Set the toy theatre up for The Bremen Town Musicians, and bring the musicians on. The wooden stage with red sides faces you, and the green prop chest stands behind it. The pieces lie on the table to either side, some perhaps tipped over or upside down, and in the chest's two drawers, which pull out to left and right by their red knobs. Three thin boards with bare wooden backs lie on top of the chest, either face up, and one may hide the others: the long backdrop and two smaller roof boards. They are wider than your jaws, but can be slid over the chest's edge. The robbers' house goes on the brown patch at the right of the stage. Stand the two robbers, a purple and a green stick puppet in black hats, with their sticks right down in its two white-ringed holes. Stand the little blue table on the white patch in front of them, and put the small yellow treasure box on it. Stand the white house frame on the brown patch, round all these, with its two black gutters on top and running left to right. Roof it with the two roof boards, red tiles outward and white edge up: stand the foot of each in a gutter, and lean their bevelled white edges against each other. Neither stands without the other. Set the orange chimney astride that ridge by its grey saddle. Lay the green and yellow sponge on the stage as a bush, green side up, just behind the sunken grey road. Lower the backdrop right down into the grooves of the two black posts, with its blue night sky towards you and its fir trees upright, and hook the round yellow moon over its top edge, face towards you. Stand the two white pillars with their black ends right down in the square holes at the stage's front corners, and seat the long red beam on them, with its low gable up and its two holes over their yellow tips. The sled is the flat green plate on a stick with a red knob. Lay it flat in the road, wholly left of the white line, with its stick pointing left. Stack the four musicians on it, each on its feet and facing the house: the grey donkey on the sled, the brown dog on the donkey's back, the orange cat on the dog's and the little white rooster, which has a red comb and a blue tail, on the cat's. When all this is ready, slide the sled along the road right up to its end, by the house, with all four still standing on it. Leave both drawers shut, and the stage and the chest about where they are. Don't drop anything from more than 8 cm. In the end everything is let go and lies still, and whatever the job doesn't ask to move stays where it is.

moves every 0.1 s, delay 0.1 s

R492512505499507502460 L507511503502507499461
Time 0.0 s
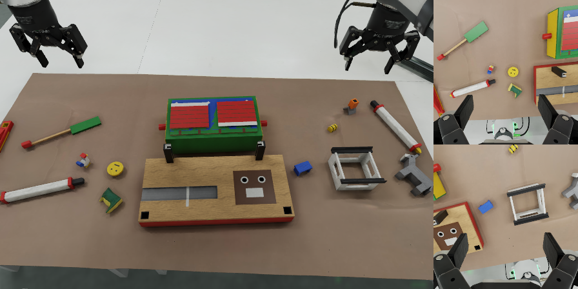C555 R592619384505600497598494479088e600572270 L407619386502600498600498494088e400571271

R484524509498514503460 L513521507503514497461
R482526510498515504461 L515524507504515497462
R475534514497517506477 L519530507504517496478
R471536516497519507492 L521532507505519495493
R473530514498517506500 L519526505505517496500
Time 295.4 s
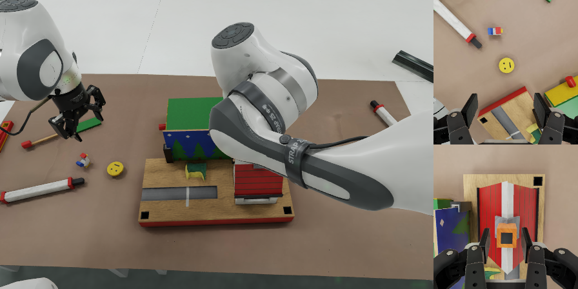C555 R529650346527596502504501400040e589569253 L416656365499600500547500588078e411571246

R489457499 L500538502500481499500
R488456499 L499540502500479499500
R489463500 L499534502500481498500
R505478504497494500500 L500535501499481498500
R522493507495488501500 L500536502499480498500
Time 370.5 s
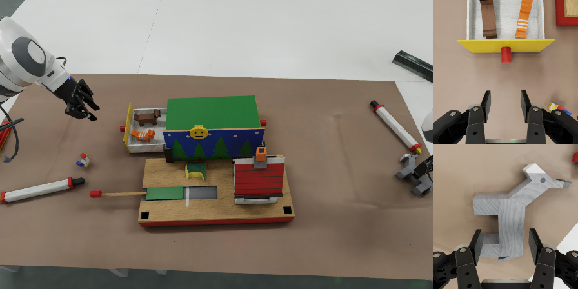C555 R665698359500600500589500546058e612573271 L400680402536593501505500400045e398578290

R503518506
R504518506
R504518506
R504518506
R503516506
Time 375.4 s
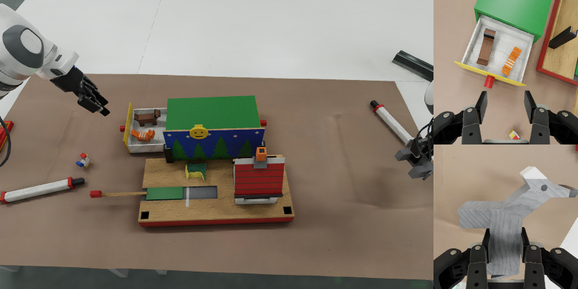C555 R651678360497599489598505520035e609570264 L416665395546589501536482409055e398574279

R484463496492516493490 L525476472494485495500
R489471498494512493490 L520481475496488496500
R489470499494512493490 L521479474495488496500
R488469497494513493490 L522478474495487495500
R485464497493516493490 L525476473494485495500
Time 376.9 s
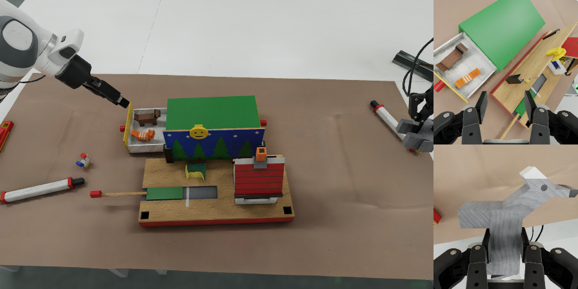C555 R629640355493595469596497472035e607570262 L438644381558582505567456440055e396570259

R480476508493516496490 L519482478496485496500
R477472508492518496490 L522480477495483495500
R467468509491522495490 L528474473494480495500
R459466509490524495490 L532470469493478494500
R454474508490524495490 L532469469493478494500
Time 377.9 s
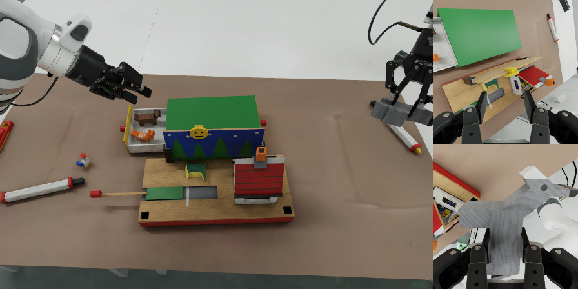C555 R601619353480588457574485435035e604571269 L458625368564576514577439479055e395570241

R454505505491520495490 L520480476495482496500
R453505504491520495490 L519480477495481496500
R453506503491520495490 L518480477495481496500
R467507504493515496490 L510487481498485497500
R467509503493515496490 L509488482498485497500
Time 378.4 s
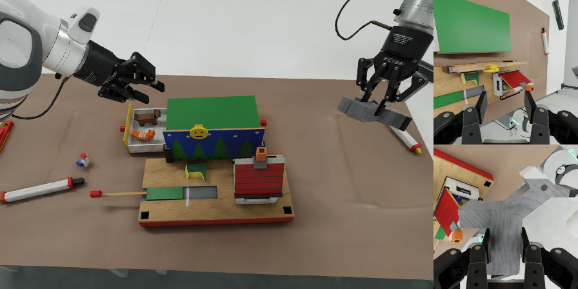C555 R583618352473584454559476422035e602572270 L468616362565573520575434500055e395572233

R464510503493517496490 L509487482497484497500
R456511503492519496490 L512485481496482497500
R466512504494515496490 L508489484497486498500
R464513504494516496490 L510489484497486498500
R461513504494517496490 L512489485497484497500
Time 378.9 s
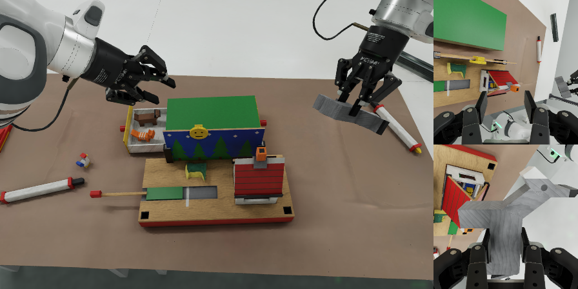C555 R570617351467581452546469417035e601572270 L475610357565572524571431515055e396573228

R454512503493520497490 L516487485496482496500
R465512503495516497490 L511490487498486498500
R464512501495516497490 L514503494499489499500
R462511500495518496490 L517514502500491499500
R455510499494520496490 L522524509500491499500
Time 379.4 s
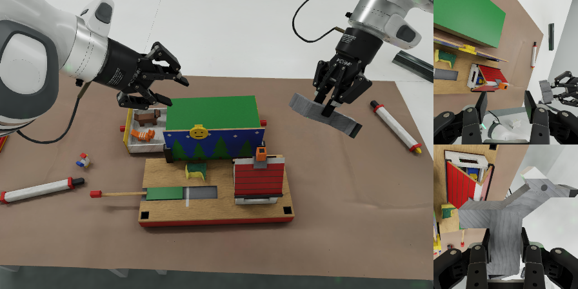C555 R556618352461578452531462413035e599572270 L483606353565571528565429528055e397574224

R465510499495516497490 L517524509500492500500
R464510498495517497490 L508519508500494501500
R461510498494518497490 L500511507501496501500
R455509498493521497490 L495505505501496501500
R465510498495517497490 L494503504502496501500
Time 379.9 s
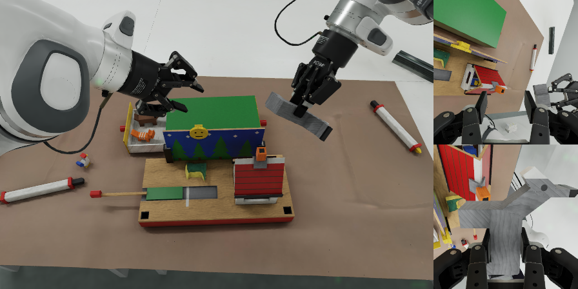C555 R541618351454576453516455412035e598571268 L490611354564571530563429532055e400574226

R464510498494517497490 L494502503502497501500
R462510498494518497490 L495503502501497501500
R456509498493521497490 L496503500
R466510499495517497490 L497503498
R464510498494517497490 L498501497
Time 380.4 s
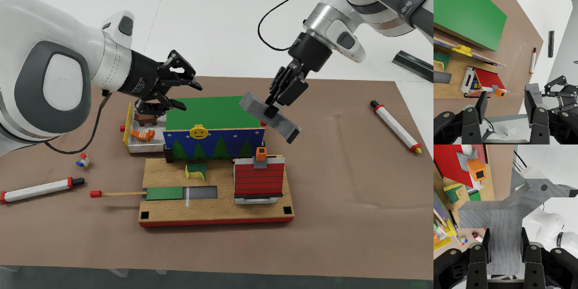C555 R526618350448574457500449414035e597571266 L489612356563571532563429533055e400574226

R462509498494518497490 L498500497
R459509499493520497490 L497499497
R466510499494517497490 L497499497
R470510499495515497490 L498499498
R475509500495514498490 L498500498
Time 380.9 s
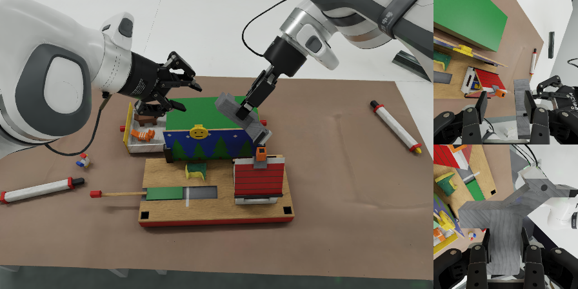C555 R512618349443572460486444419035e595570264 L489612355562571533563429533055e400574225

R477509501496514498490 L499500499
R480509501496513498490
R483509501496511498490
R486509501497510498490
R488509502497509499490
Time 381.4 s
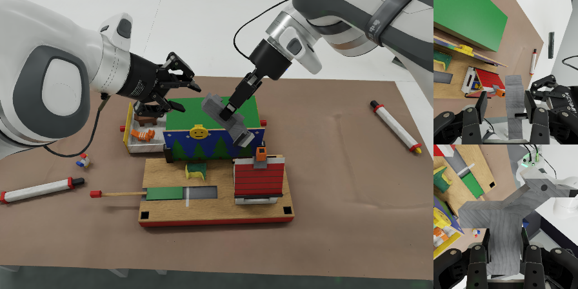C555 R505618348440571463477441423035e594570264 L488612355562571533563429533055e400574224

R488509503498509499490
R489509502498509499490
R488509502498509498490
R491508502498508498490
R494508502498507499490
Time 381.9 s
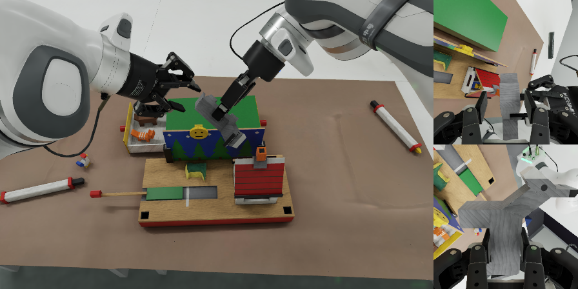C555 R501618348439571464474440425035e594570263 L488612355562571533563429533055e400574224

R497508503498506499490
R499508504499506499490
R499509504499506499490
R499509504499506499490
R499508502499505499490
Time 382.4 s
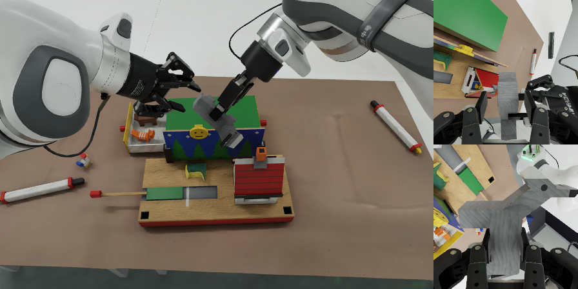C555 R500619349439571465471439426035e594570263 L488612355562571533563429533055e400574224

R499505500499503500490
hold
hold
hold
hold
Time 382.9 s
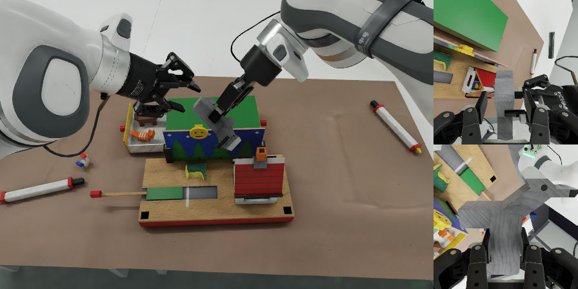C555 R500620349438571467469438428035e594570262 L488612355562571533563429533055e400574224

hold
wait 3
L507506504499501499500
L511512507
L515516509498502499500
L515514509
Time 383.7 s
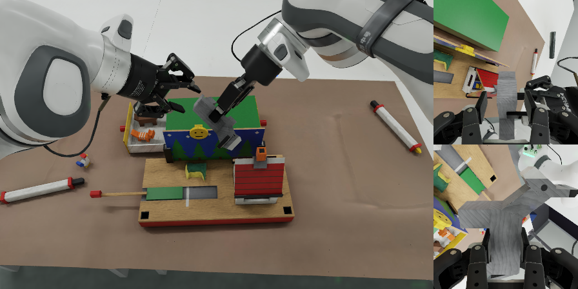C555 R500620349437571467469439428035e594570262 L488614355562572532563430534055e400574225

L516511509
L517508509
L517506508502501498500
L517505508502501498500
L516505507502501497500
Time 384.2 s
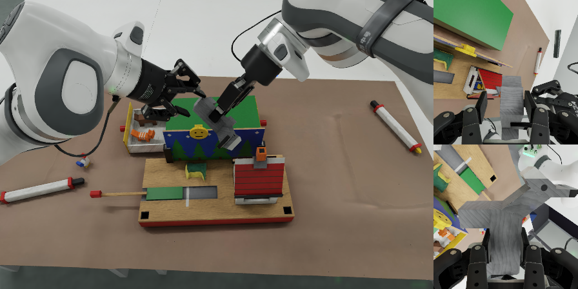C555 R500620349437571467469439428035e594570262 L491618357561573530564432535055e401573229

L516505508502501497500
L516505508502501497500
L515503506502501497500
L514501505502501497500
L513499504503501497500
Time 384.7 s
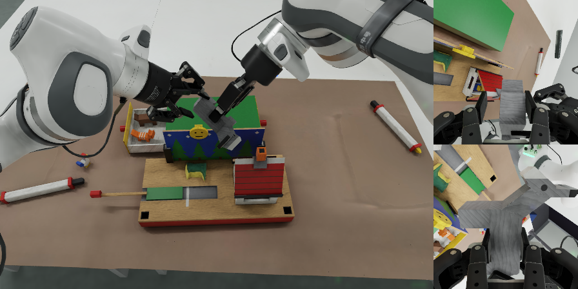C555 R500620349437571467469439428035e594570262 L493621358561573530564432535055e402572231

L511498503503501497500
L511498503503501497500
L510498503502501497500
L509499502502501497500
L506500502
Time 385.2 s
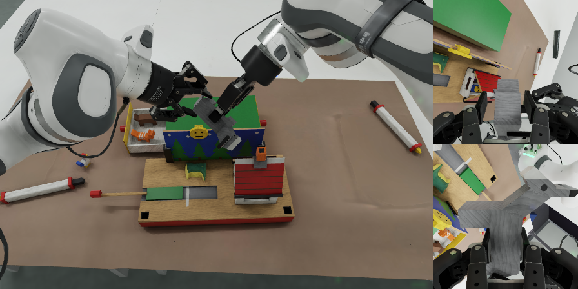C555 R500620349437571467469438428035e594570262 L494620358562572531563431534055e402572232

L503500501
hold
hold
L499499500500500500460
L499499499500500500460
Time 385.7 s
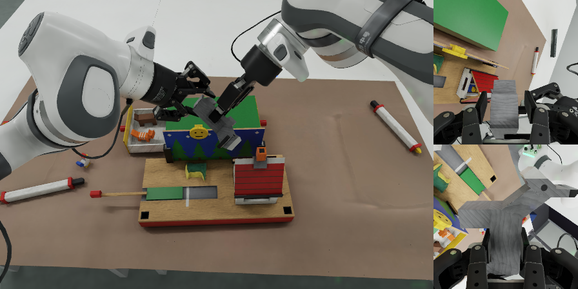C555 R500620349437571467469438428035e594570262 L496621359563571531563429533054e402572233

L499499499500500500460
L499499499500500500463
L499499499500500500468
L499499499500500500468
L499499499500500500468
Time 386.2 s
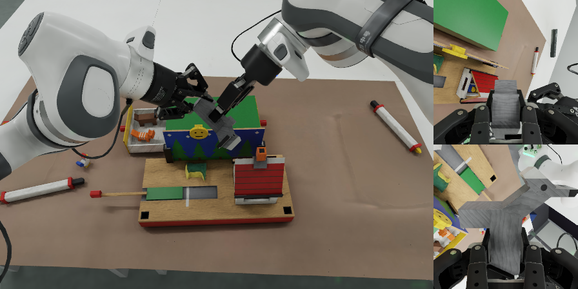C555 R500620349437571467469438428035e594570262 L496621359564571531562429533033e402572233

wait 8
R501500500500500499516
R501500500500500499516
R501500500500500499516
R501500500500500499511
R501502501
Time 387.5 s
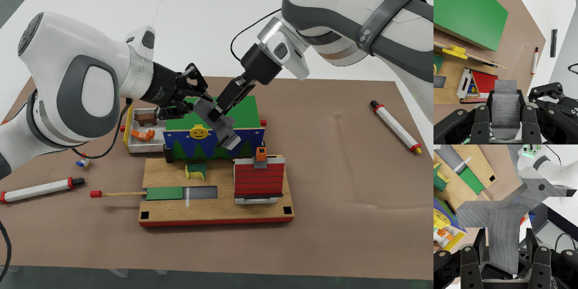C555 R500620349438571466469438427051e594570263 L496621359564571531563429533033e402572233

R501503501
R501503501
R501502501
hold
hold
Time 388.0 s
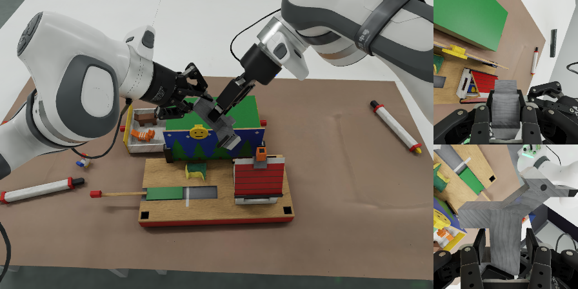C555 R499620349438570466469438428051e594570263 L496620359564571531563429533033e402572233

hold
R508492505
R515484509
R523476513
R528472515
R530471517
R529471517
R528472517
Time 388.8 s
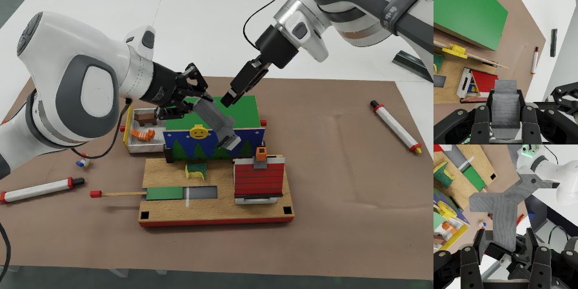C555 R507611353437570467470439427051e595570264 L496620359564571531563429533033e402572232

R527473517
R532487518502496498500 L494510497496496500490
R537501520505492497500 L488518494492493500490
R542512521507488496500 L483526492489490500490
R532513516506490497500 L484521493491491500490
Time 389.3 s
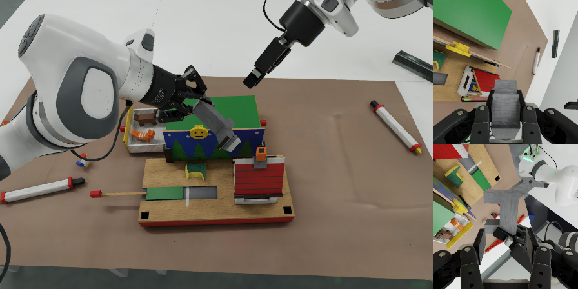C555 R519604358439572467471441425051e596571268 L495623358563572529561431538033e402572232

R532513517506489497500 L482522493491490500490
R535514516507487497500 L480522492491489500490
R541515518509485496500 L478525491489488500490
R533510515507488497500 L482520493492490500490
R534510515507488498500 L482521493491490500490
